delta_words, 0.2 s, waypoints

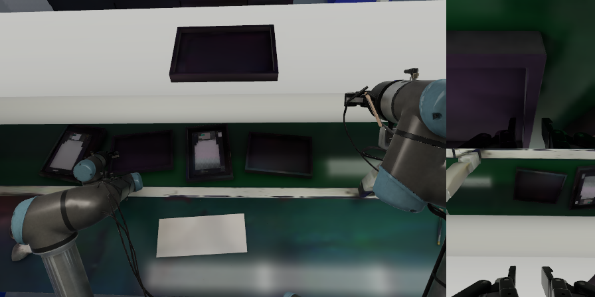R 297 535 469, 2 71 71, -100 0 3, 34. L -601 1191 742, -8 71 70, -99 -1 -11, 34. Camera 1223, -4 84 53, 100 5 0

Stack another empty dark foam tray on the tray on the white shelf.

R tipaway 0 close 1 L tipaway 0 close 34
